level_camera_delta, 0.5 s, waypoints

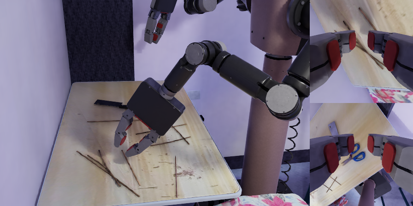R -19 399 1602, -32 95 -2, 56 21 80, 36. L -99 591 955, -50 83 25, 74 56 -38, 33. Camera 659, 0 41 91, 100 0 0

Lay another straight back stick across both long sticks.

R500500500500500500497 L500500500500500500504
